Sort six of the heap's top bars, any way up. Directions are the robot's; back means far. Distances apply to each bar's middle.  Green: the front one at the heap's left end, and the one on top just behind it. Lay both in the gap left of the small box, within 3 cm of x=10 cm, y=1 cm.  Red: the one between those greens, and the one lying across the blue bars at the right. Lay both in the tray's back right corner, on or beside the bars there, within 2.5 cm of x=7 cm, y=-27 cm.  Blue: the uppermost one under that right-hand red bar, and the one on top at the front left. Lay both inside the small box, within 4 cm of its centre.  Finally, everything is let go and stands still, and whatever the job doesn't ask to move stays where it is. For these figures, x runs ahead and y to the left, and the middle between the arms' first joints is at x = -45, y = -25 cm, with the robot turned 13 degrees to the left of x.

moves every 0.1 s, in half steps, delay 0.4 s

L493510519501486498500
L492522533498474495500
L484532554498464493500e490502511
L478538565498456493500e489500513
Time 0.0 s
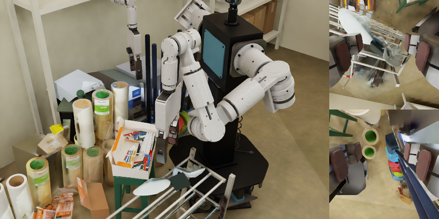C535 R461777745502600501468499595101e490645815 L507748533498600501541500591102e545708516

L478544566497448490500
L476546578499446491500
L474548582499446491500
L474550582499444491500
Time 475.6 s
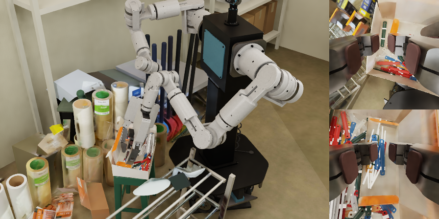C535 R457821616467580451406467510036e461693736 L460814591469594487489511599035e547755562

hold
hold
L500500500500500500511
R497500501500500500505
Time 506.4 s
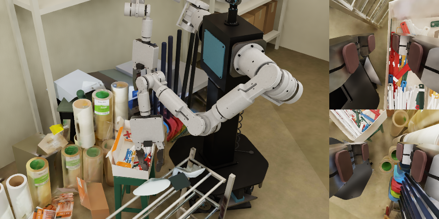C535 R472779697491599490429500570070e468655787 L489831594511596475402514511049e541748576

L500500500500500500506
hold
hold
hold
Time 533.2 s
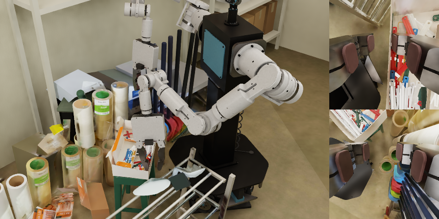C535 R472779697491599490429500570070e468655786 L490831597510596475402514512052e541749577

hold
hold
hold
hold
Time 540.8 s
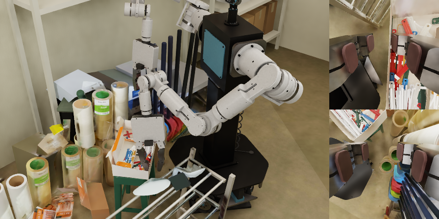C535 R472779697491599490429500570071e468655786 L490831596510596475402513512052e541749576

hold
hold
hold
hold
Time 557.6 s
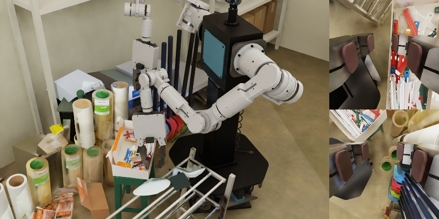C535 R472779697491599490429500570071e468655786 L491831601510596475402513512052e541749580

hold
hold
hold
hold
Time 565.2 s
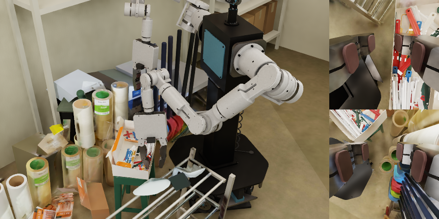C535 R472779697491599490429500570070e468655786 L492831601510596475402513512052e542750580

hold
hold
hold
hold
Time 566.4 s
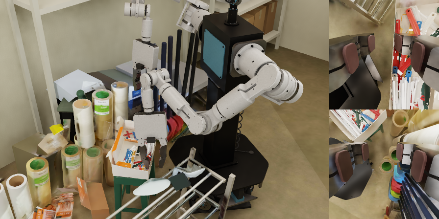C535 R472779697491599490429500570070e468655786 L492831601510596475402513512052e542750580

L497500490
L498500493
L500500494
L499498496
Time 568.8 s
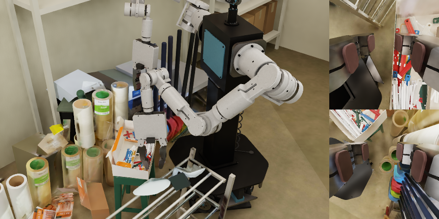C535 R472779697491599490429500570070e468655786 L492828597510596475402513512052e542750577

hold
hold
hold
hold
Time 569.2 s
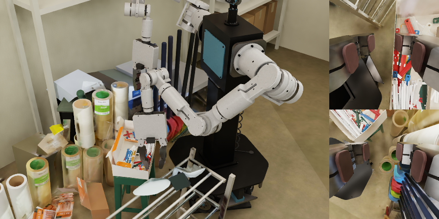C535 R472779697491599490429500570070e468655786 L492828597510596475402513512052e542750577

hold
hold
hold
hold
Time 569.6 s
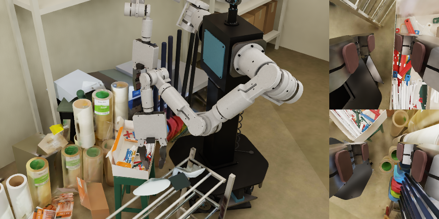C535 R472779697491599490429500570071e468655786 L492828597510596475402513512052e542750577

hold
hold
hold
hold
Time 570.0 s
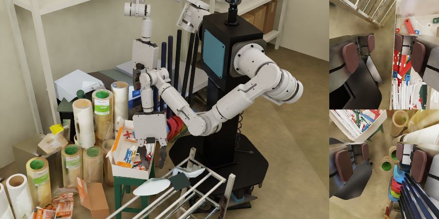C535 R472779697491599490429500570070e468655786 L492828597510596475402513512052e542750577

hold
hold
hold
hold
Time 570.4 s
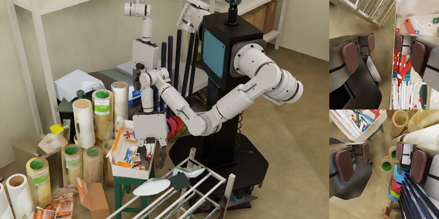C535 R472779697491599490429500570070e468655786 L492828597510596475402513512052e542750577

hold
hold
hold
hold
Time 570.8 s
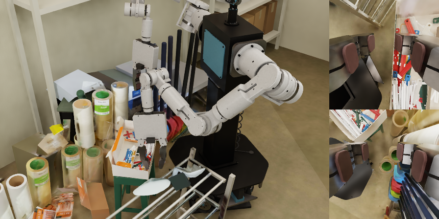C535 R472779697491599490429500570071e468655786 L492828597510596475402513512052e542750577

hold
hold
hold
hold
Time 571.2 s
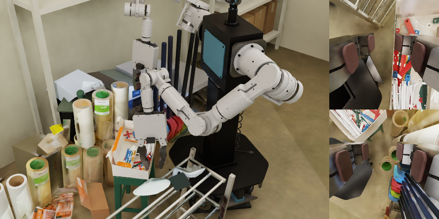C535 R472779697491599490429500570070e468655786 L492828597510596475402513512052e542750577

hold
hold
hold
hold
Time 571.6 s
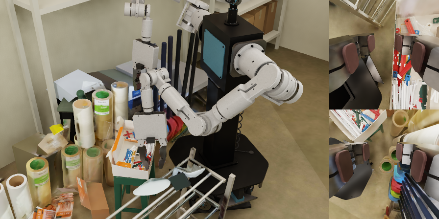C535 R472779697491599490429500570070e468655786 L492828597510596475402513512052e542750577

hold
hold
hold
hold
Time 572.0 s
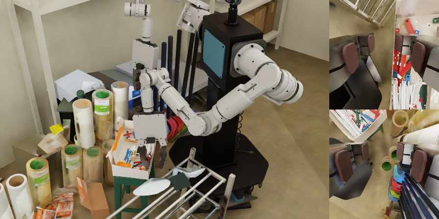C535 R472779697491599490429500570071e468655786 L492828597510596475402513512052e542750577

hold
hold
hold
hold
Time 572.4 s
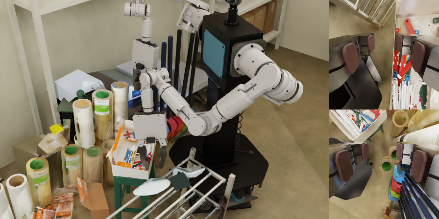C535 R472779697491599490429500570070e468655786 L492828597510596475402513512052e542750577

hold
hold
hold
hold
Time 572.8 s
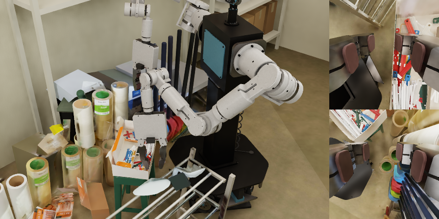C535 R472779697491599490429500570070e468655786 L492828597510596475402513512052e542750577

hold
hold
hold
hold
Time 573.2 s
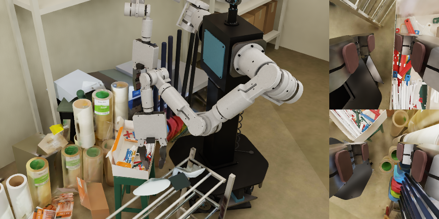C535 R472779697491599490429500570071e468655786 L492828597510596475402513512052e542750577

hold
hold
hold
hold
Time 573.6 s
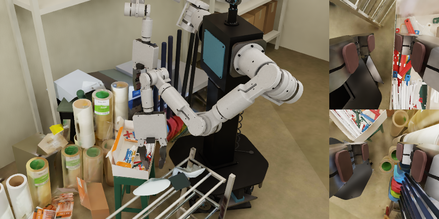C535 R472779697491599490429500570070e468655786 L492828597510596475402513512052e542750577

hold
hold
hold
hold
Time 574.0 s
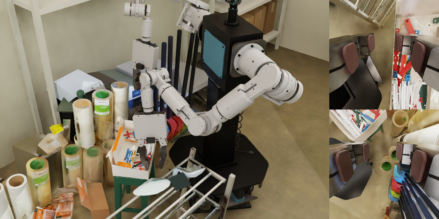C535 R472779697491599490429500570070e468655786 L492828597510596475402513512052e542750577

hold
hold
hold
hold
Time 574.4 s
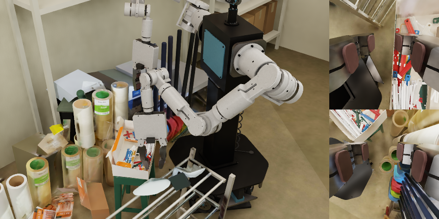C535 R472779697491599490429500570071e468655786 L492828597510596475402513512052e542750577

hold
hold
hold
hold
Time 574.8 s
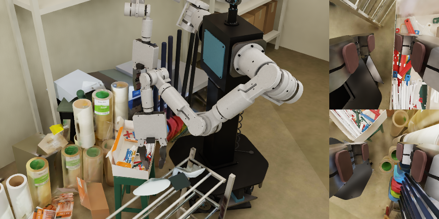C535 R472779697491599490429500570070e468655786 L492828597510596475402513512052e542750577

hold
hold
hold
hold
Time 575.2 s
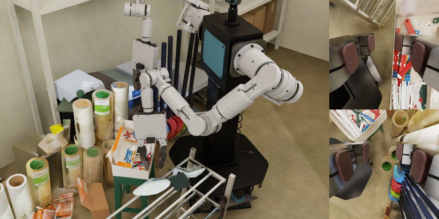C535 R472779697491599490429500570068e468655786 L492828597510596475402513512052e542750577

hold
hold
hold
hold
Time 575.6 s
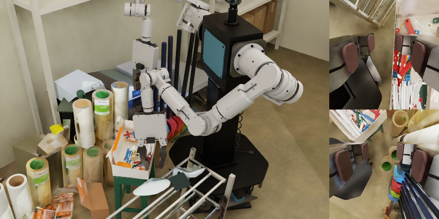C535 R472779697491599490429500570071e468655786 L492828597510596475402513512052e542750577

hold
hold
hold
hold
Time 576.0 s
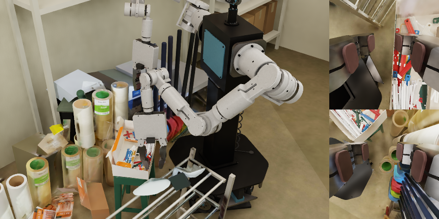C535 R472779697491599490429500570070e468655786 L492828597510596475402513512052e542750577

hold
hold
hold
L493496508509498499496
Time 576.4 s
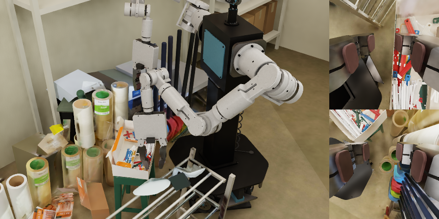C535 R472779697491599490429500570070e468655786 L492828597510596475402513512052e542750577

L486492516518496496500
L487494523532492493506
L490498522544488491500
L495500524548486490500e503494416
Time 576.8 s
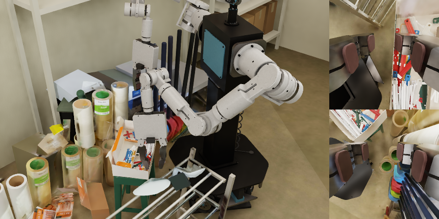C535 R472779697491599490429500570071e468655786 L492828597510597476402513512047e541749576

L499500527548486490500e509496412
L498500516541488492508
L499502519539488493500
L502502518530492494500
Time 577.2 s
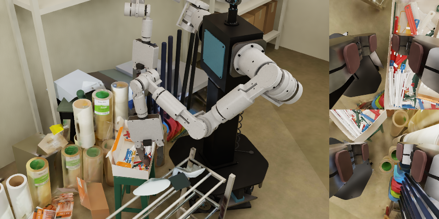C535 R472779697491599490429500570070e468655786 L491827603517598503402517510042e541749569

L502502511521494495500e508498467
L500500506510496497507e503494475
L500502494
hold
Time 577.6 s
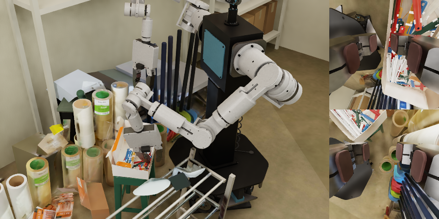C535 R472779697491599490429500570070e468655786 L490826608521592534402519508041e544749556

L500500500500500500506
hold
hold
hold
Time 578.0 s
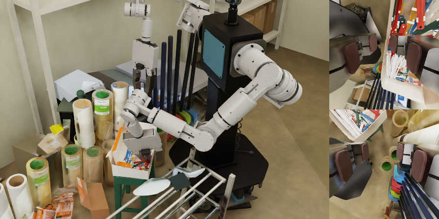C535 R472779697491599490429500570071e468655786 L490827609521589541402520507042e545749552

L500500500500500500509
hold
hold
hold
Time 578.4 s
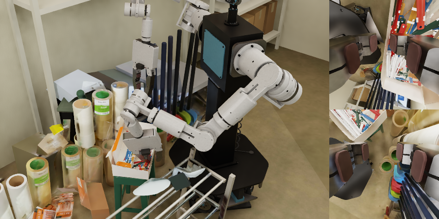C535 R472779697491599490429500570070e468655786 L490827609521589541402520507043e545749552

L500500500500500500506
hold
hold
L500500500500500500507
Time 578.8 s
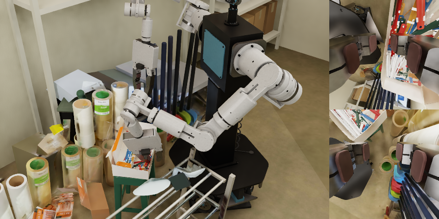C535 R472779697491599490429500570070e468655786 L490827609521589541402520507045e545749552

hold
hold
hold
L500500500500500500509
